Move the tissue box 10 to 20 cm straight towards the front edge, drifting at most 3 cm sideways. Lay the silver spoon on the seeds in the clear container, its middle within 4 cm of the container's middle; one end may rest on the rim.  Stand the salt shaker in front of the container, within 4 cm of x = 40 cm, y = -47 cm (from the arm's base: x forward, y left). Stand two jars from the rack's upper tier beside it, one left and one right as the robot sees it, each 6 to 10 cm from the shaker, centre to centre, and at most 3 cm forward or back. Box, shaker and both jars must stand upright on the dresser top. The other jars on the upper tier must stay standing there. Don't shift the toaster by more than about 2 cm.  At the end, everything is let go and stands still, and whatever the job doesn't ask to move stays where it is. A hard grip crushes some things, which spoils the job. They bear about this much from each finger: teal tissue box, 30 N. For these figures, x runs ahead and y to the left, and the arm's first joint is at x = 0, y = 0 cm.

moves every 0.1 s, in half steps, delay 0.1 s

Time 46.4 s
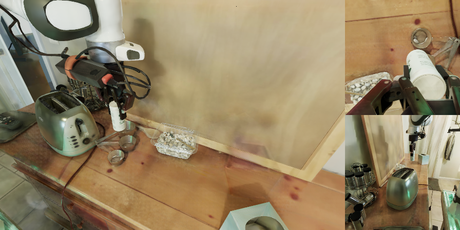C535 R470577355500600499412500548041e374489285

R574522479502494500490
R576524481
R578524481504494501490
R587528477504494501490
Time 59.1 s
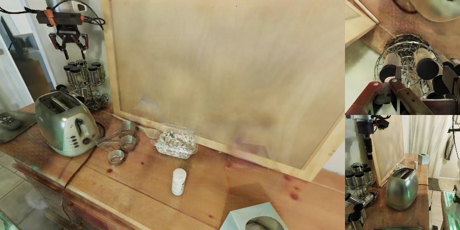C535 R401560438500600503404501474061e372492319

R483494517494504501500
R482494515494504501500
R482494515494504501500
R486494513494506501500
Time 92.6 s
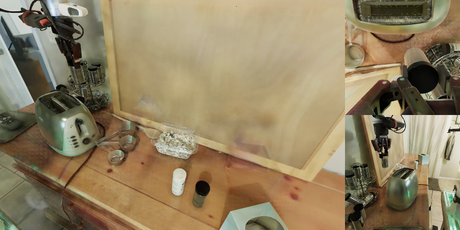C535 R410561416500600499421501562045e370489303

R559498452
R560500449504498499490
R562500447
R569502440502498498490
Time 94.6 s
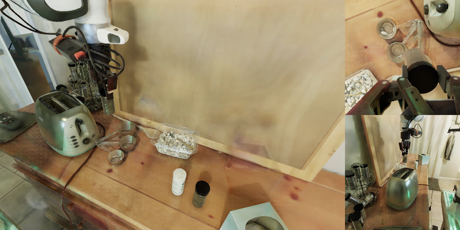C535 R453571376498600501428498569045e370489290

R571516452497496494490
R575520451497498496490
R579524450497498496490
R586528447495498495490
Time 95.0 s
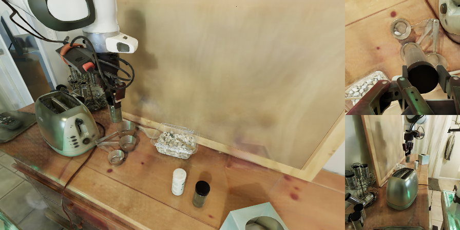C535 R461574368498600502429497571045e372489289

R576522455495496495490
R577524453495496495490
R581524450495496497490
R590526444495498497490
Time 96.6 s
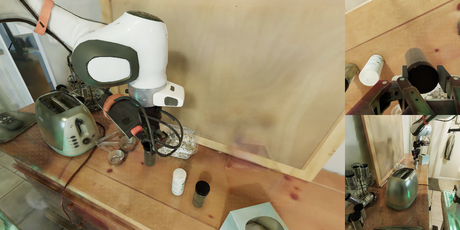C535 R493595339499600501434498575045e386491301

R542562495498494498490
R536568498497494496490
R530568497498494498490
R526560496498494498490
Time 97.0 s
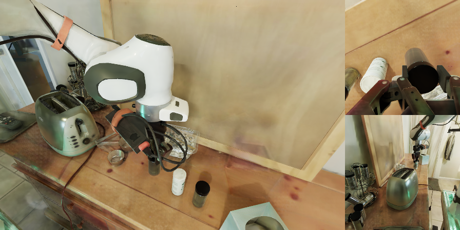C535 R495605339499600500434499576044e390493306

R522548498500494498490
R522536498499494496490
R520526501499494496490
R520520501500494498490
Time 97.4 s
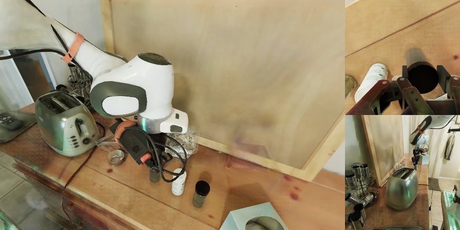C535 R496612338499600500435500576044e393494309

R519514503502494498490
R521514503502494498490
R521514503500494498490
R518516501500492498490
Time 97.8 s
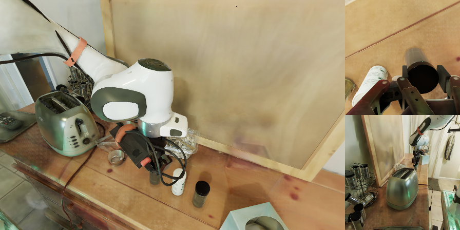C535 R496615338499600500435499576044e394495310

R519514503500492498490
R519510503500492498490
R519506503500494498490
R519502503500494498490
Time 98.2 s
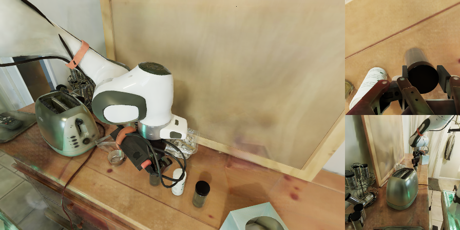C535 R496616338499600500435499576045e394495310

R518502501500494498490
R518502501500494498490
R518502501500494498490
R518502501
R514502502
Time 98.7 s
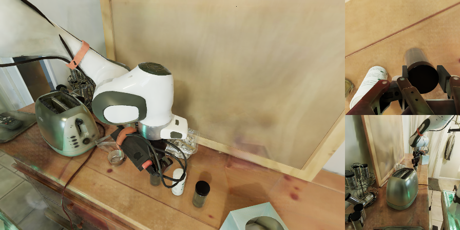C535 R497616338499600500433499574045e395495311

R512502502
R508502501
hold
hold
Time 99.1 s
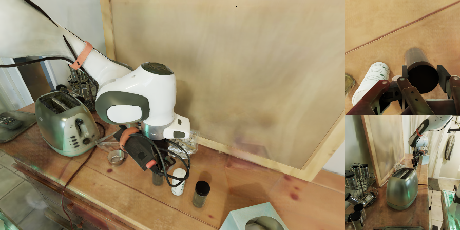C535 R499616339500600500432500574045e396496312

R496502499
R496502499
R494502499
R494502499
R494502499
R494502499
R494502499
R494502499
R494502499500500500516
R494502499500500500516
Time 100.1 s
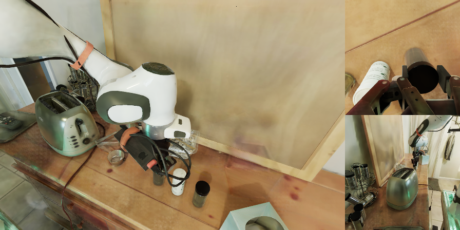C535 R499616339500600500432500574044e396496312

R494502499500500500516
R498500500500500500511
R504492501
R507488503
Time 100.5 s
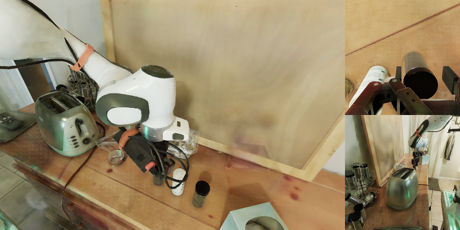C535 R497618338499600499432500574060e396496312

R507488503
R507488503
R507490503
R504492501
R502496500
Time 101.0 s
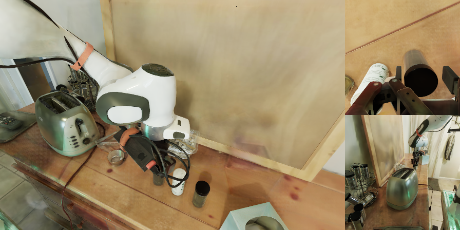C535 R498617339500600500432500574060e396496312

hold
R498452498
R498404498
R495358497
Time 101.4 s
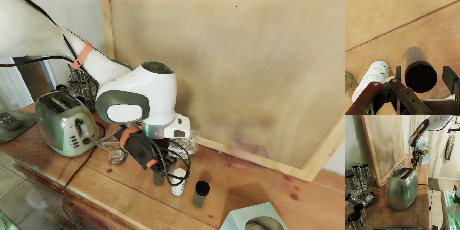C535 R500610339501600501432500573060e393494309

R491332495
R489374494
R487428492
R487480492495502505500
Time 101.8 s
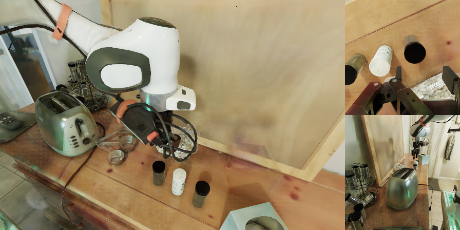C535 R500591339502600503432499573060e389492304

R489508494493502505500
R493514493493502505500
R493512495493502505500
R495510497494502503500
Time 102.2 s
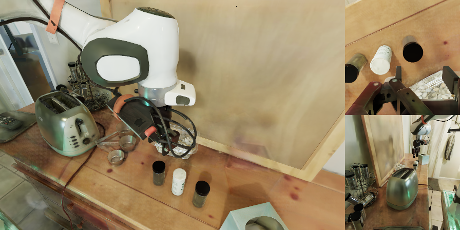C535 R498592339500600502432499573060e388492303

R500504498
hold
R502498498
R504496497
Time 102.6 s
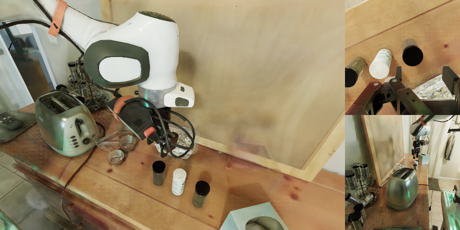C535 R498592339500600500433500574060e388492303

R502496500
hold
hold
hold
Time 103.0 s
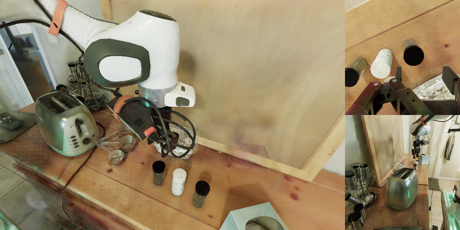C535 R498592339500600500433500574060e388492303

hold
hold
hold
hold
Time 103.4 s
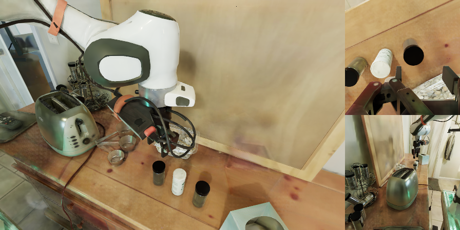C535 R498592339500600500433500574060e388492303

hold
hold
hold
hold
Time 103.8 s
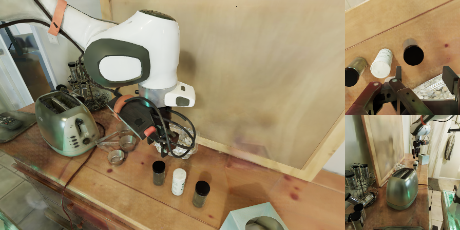C535 R498592339500600500433500574060e388492303

hold
hold
hold
hold
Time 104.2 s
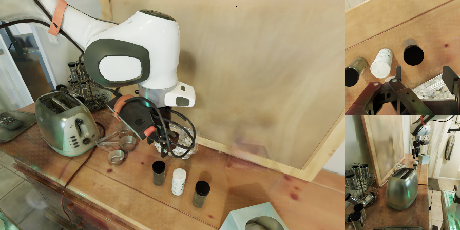C535 R498592339500600500433500574060e388492303

done
